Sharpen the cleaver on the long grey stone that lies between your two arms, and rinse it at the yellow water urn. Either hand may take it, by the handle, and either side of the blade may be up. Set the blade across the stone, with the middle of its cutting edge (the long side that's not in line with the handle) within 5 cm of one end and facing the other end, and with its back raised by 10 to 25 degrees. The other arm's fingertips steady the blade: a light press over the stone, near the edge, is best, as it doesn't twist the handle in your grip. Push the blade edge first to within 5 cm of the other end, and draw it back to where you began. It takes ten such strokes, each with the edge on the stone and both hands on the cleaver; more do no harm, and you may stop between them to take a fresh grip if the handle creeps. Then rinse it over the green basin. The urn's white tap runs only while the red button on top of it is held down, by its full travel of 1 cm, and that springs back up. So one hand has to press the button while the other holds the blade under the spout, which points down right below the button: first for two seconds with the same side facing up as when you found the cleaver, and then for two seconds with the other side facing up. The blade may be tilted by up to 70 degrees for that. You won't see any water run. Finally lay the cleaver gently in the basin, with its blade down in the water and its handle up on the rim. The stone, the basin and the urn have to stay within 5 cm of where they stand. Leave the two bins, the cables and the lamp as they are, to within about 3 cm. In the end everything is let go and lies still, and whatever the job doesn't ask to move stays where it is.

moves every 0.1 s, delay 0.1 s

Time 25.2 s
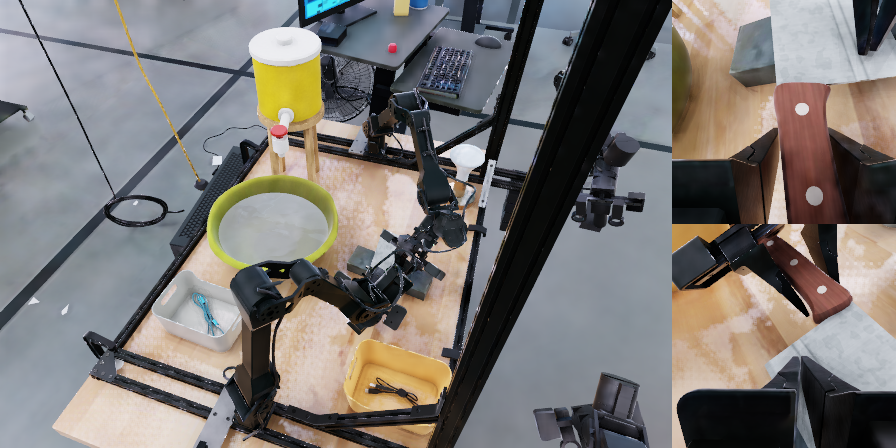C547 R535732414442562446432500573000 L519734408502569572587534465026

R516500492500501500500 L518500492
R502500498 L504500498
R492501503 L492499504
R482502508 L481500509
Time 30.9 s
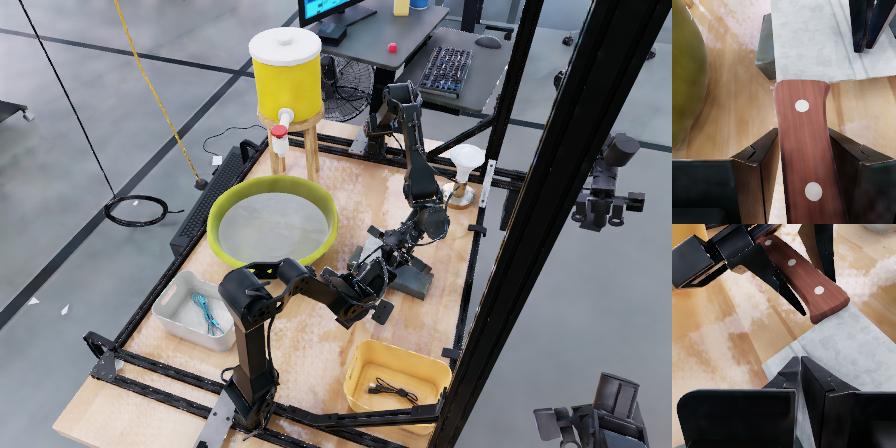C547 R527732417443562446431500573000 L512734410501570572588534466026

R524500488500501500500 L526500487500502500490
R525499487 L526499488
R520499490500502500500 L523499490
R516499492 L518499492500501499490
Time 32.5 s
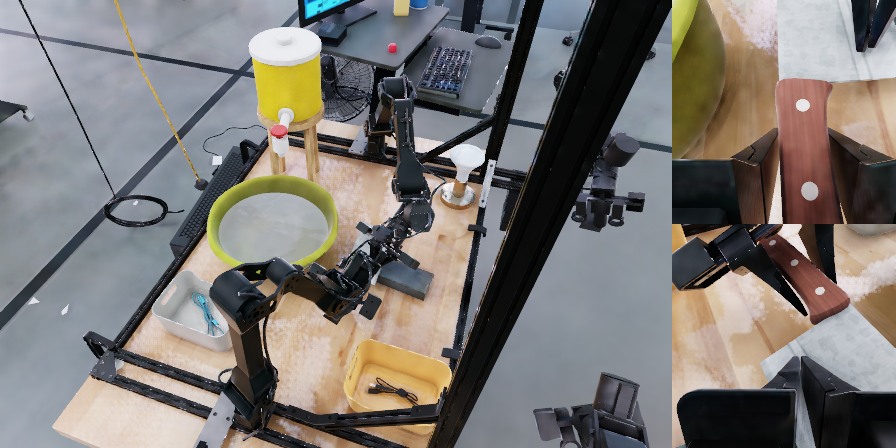C547 R515731423444561444430500571000 L500734416500570572588533467026

R480501511 L478500510
R484502509501498501500 L483500508500498500490
R491501505 L491500504
R497501502 L497500502
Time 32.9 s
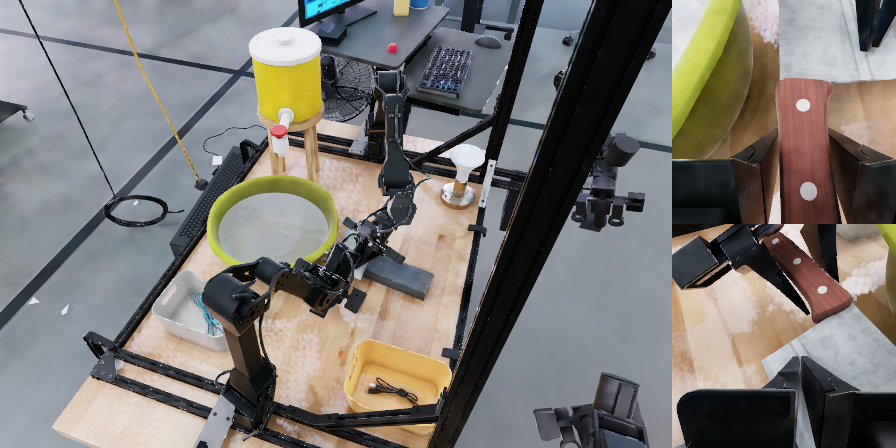C547 R509732426445561444428499570000 L493734419498570571589534469026

hold
hold
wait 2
R504499498 L505500496
R509498496500501499500 L512500493
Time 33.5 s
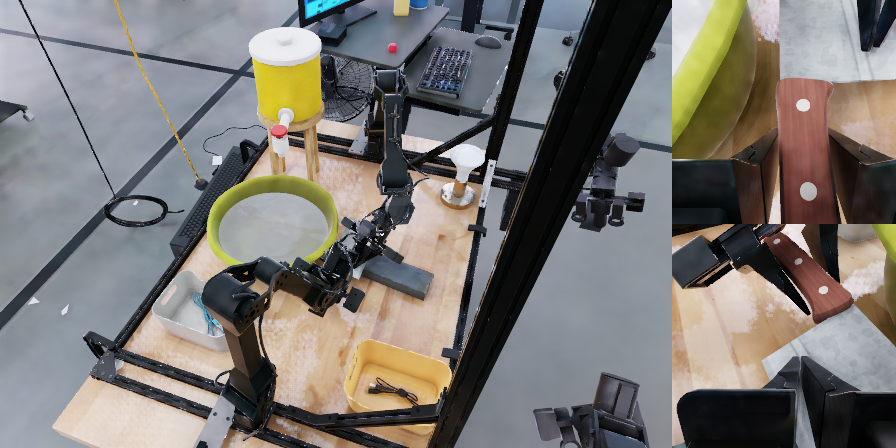C547 R509732426445562444428499569000 L493734419498570572589534470025

R517498492 L520500490500502499490
R522498489499502500500 L525500488
R525499487 L527500487
R525499487 L528500487500502500490
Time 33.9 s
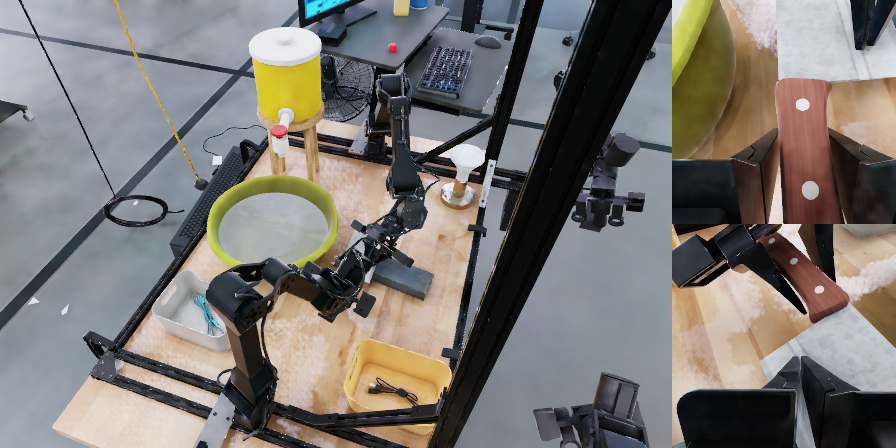C547 R517731422444562445429499571000 L502734415499570572589534468026

R525499487500501499500 L527500487
R525498487500502499500 L526500487500502500490
R526499487 L528499487
R525499487500502500500 L528499487500502499490
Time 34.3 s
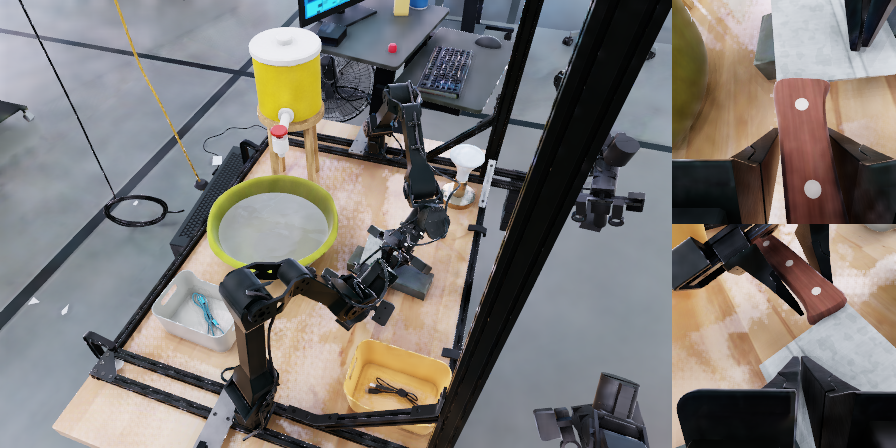C547 R527731417443562446431500572000 L512734410500569572588534466026

R525500487 L527499487
R525499487 L527499487500502500490
R521499490500501500500 L523499490
R517500492 L518500491
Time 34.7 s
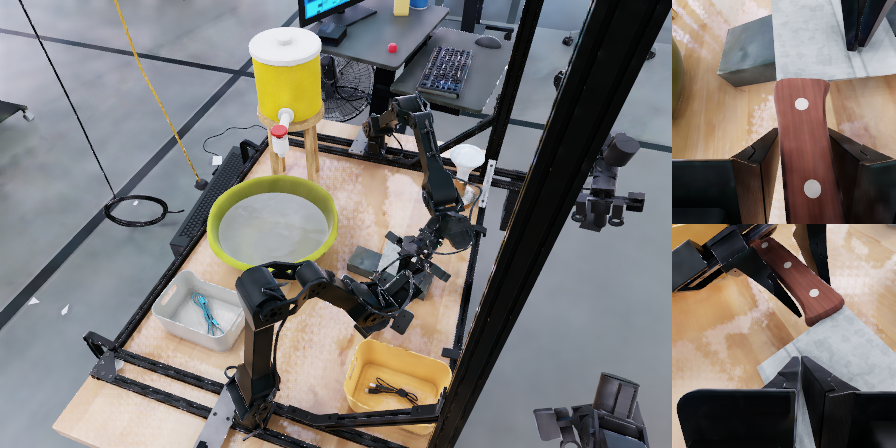C547 R537731412442562447432499573000 L522734405502569572587534465026

R509500495 L510500495
R503500498 L504499498
hold
hold
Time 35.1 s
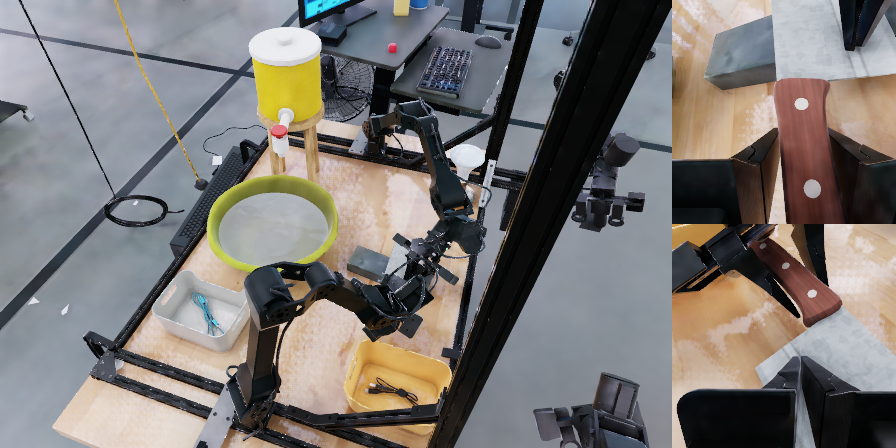C547 R539731411442562447432499574000 L525734404502569572587534465026

R494500503 L494499502
R489500506 L487499504
R482501509 L478500508
R478502511500499500500 L474500511500498500490
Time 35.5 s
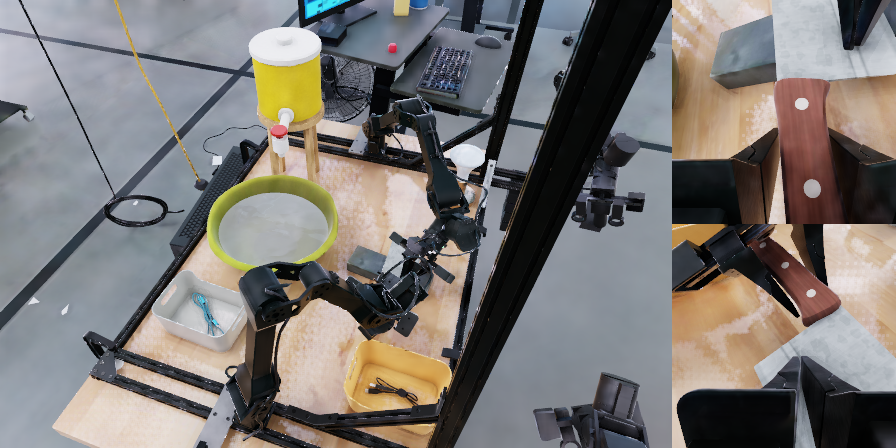C547 R535731413441561447433499574000 L521734406503569572587534464026

R476502513500498500500 L473500513
R475502513 L473500513
R476501513501498500500 L473500513500498501490
R475501513 L473499513
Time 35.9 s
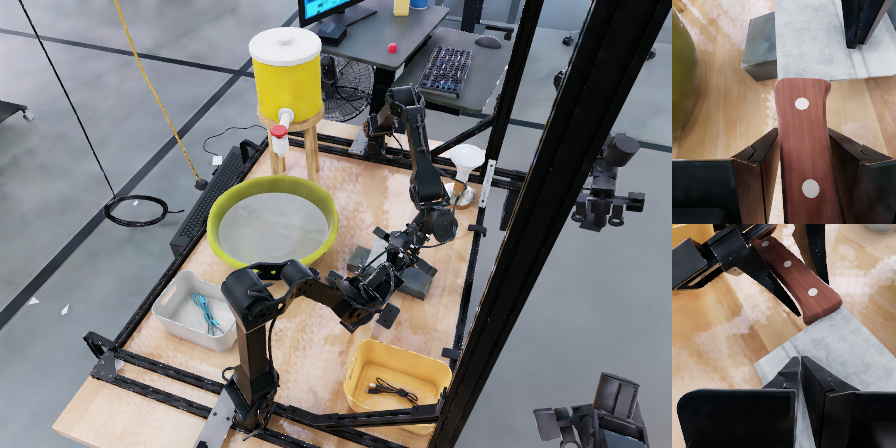C547 R525731418442561446431500573000 L510734411501570572587534465026

R475501513500498500500 L473500512
R476501513 L473500512500498500490
R476501513500498500500 L472500513
R475501513 L473500513500498500490
